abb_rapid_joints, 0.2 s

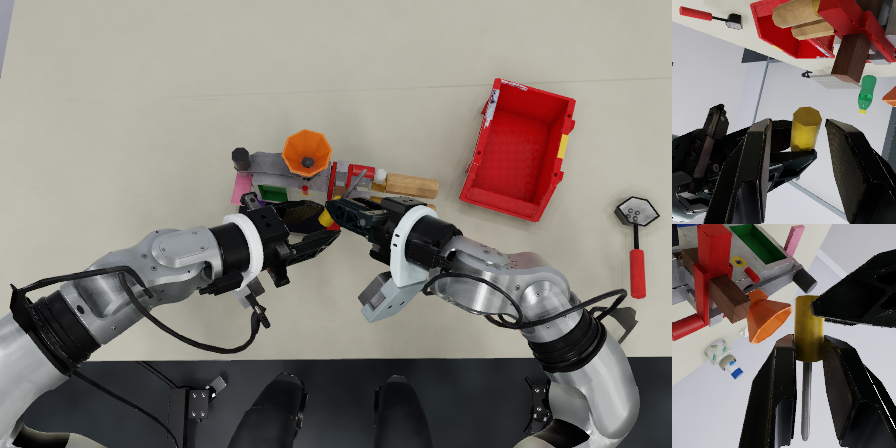R joints -62 -58 24 -9 -27 -42 47, 315 4 230, 41 76 -51, -32 64 70, 15. L joints -128 78 -108 -21 61 -22 12, 299 21 220, 44 -75 -50, 78 59 -20, 31. Camera 137 -6 823, 26 2 -97, 8 -100 0
T_ROB_R: MoveAbsJ [-62.3,-58.1,24.2,-9.1,-27.1,-42.2,46.8], vmax, fine, tool0;
T_ROB_R: g_MoveTo 15.3;
T_ROB_L: MoveAbsJ [-127.7,78.3,-108.3,-20.9,61.0,-21.8,12.0], vmax, fine, tool0;
T_ROB_L: g_MoveTo 31.3;

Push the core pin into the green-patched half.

T_ROB_R: g_MoveTo 0.0;
T_ROB_L: MoveAbsJ [-126.6,76.5,-108.3,-20.2,61.3,-19.9,10.8], vmax, fine, tool0;
T_ROB_L: g_MoveTo 31.9;
